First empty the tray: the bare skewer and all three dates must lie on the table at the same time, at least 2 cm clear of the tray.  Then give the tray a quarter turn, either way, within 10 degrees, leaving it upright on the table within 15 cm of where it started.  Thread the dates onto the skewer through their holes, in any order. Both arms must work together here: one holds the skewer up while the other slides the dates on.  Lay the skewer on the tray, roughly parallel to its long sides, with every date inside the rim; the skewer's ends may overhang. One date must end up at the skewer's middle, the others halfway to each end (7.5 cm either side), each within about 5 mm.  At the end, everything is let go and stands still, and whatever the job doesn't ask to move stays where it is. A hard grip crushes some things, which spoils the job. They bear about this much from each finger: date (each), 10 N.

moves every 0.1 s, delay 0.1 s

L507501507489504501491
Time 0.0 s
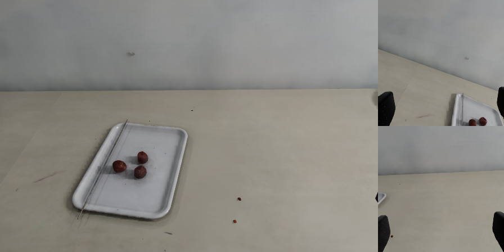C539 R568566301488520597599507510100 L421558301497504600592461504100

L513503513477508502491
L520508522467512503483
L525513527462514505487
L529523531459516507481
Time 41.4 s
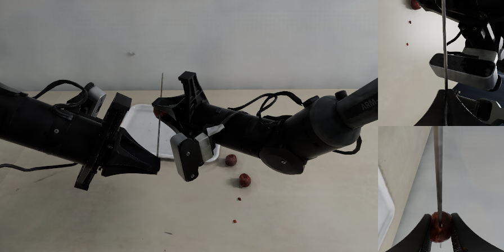C539 R488574351419513557484401500018 L491573320587550504550413503002

R499501450
R500502454500499500500
R499502469
R498502484
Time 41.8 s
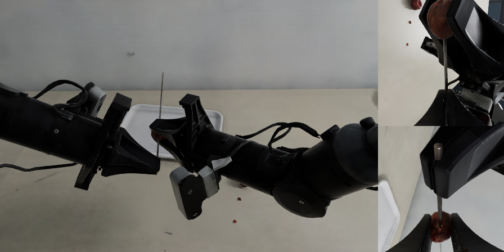C539 R489574337419513558484401500018 L491573320587550504550413503002

R498502494
R498502497
R497502496
R497502496
R498502497
R498502497
R498502498
R498501498
R499501498
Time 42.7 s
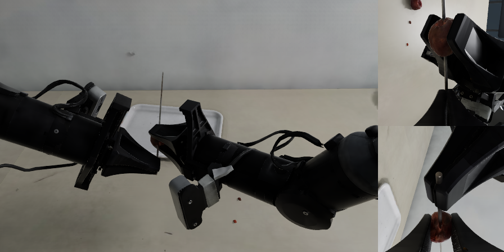C539 R489574334419513558484401500018 L491573320587550504550413503002

R499501499
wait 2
R500501499500499500520
R500501499500499500520
R502501501500500500511
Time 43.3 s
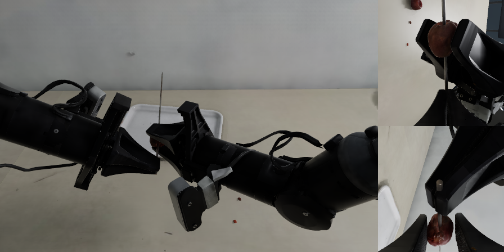C539 R488574333418513556484401499031 L491573320587550504550413503002

R506501504
R524499510497503500500
R540497514496504501500
R548500519485509506500
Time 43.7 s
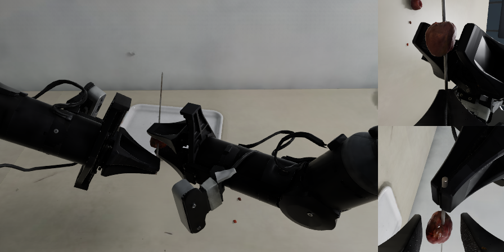C539 R491575333418514556483401500037 L491573320587550504550413503002

R545505520476514511500
R537510520468519516500
R534515520464522518500
R533519518464524519500
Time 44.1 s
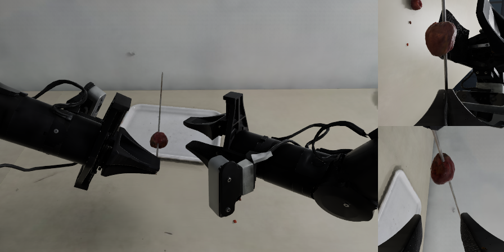C539 R503576338424520562497404527037 L491573320587550504550413503002

R533520517464526520500
R533523514464527520500
R534525513465528520500
R534528509466528521505
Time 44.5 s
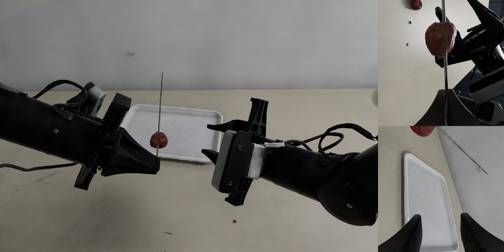C539 R510582341435530570523420556037 L491573320587550504550413503002

R534529507466529521505
R533532504467530521500
R533536501466530520500
R533538497467531520500
